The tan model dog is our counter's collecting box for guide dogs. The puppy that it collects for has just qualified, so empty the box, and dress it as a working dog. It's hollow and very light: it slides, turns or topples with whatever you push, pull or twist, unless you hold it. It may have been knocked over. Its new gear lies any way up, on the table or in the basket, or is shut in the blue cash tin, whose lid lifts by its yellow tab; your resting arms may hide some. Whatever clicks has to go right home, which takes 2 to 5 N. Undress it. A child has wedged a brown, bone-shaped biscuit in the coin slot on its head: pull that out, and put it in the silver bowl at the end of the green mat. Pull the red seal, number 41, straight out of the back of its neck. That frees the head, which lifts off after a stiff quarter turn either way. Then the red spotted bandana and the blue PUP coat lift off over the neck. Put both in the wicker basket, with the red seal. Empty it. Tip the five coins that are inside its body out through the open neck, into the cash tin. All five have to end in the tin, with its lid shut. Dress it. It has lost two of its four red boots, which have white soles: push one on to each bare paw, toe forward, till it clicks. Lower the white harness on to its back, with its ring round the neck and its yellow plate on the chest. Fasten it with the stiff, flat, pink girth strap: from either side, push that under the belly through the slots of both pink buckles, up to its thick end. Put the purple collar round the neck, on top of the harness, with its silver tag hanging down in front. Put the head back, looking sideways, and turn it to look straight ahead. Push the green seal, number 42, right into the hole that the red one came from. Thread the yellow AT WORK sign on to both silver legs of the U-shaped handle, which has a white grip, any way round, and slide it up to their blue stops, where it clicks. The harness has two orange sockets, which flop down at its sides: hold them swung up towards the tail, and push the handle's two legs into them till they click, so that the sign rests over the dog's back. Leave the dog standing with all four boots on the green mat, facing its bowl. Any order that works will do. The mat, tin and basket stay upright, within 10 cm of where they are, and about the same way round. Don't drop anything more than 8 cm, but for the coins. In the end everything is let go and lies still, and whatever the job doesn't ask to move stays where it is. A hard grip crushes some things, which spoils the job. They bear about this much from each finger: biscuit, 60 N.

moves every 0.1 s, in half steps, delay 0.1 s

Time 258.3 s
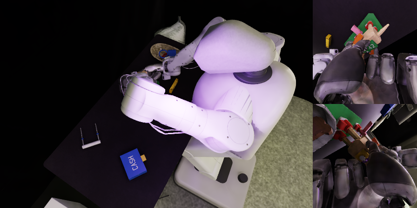C560 R481740427448550431581501441055e583670461 L466724404489599500418491557023e493621327

L504500507
L504500507
L503500505
L505500504e514486524
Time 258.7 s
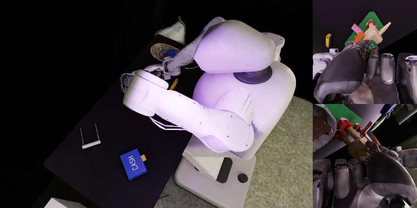C560 R481740427448550431581501441055e583670461 L467724405489599500419491557023e495618331

L505500504e517484529
L504500507
L504500507
L507500508
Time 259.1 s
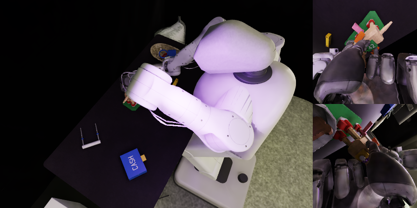C560 R481740427448550431580501441055e583670461 L467724406488599500419491557023e497617334

L505500504e513490518
L503500505e515488521
L504500507
L506500506
